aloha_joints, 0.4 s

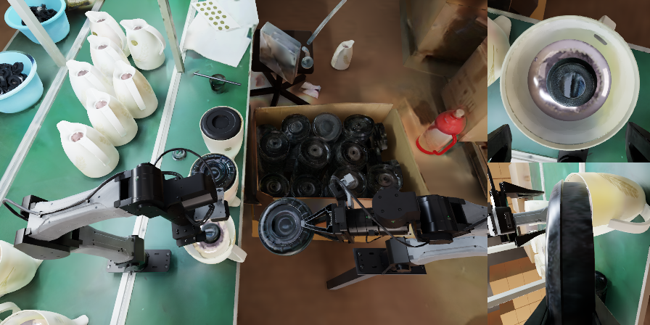R joints 87 51 60 -34 2 91, 25 -92 328, 9 90 -44, -5 -43 -90, 23. L joints -78 75 88 -90 0 0, 49 172 265, 5 -22 -97, -98 -21 0, 79. Camera -162 43 950, 49 2 -87, 0 -100 -2
[-1.367, 1.314, 1.537, -1.567, -0.003, -0.001, 0.81, 1.510, 0.897, 1.043, -0.593, 0.032, 1.591, 0.24]

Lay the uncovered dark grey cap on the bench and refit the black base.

[-1.381, 1.379, 1.487, -1.530, -0.006, -0.004, 0.73, 1.508, 0.898, 1.039, -0.595, 0.029, 1.590, 0.13]
